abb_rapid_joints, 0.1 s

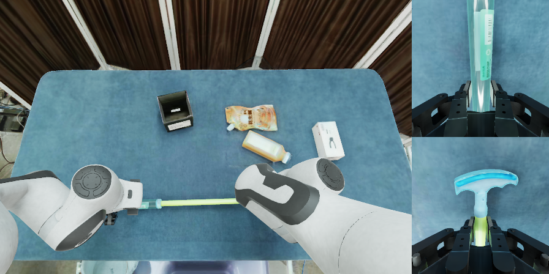R joints 9 6 5 -158 48 159 6, 355 -151 43, -4 28 -96, -99 -11 1, 16. L joints 13 0 -6 -168 42 164 5, 308 280 39, -2 19 -98, -99 -11 0, 26. Camera 230 -7 838, 38 3 -93, 8 -100 0
T_ROB_R: MoveAbsJ [8.9,5.6,4.7,-158.2,48.2,158.5,6.4], vmax, fine, tool0;
T_ROB_R: g_MoveTo 15.9;
T_ROB_L: MoveAbsJ [12.6,-0.4,-5.7,-168.0,41.9,163.6,5.3], vmax, fine, tool0;
T_ROB_L: g_MoveTo 26.2;

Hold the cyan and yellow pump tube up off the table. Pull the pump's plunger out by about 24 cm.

T_ROB_R: MoveAbsJ [9.7,8.9,5.8,-157.1,50.9,162.2,5.3], vmax, fine, tool0;
T_ROB_R: g_MoveTo 0.1;
T_ROB_L: MoveAbsJ [13.0,3.0,-5.6,-166.5,45.9,165.4,1.2], vmax, fine, tool0;
T_ROB_L: g_MoveTo 0.0;
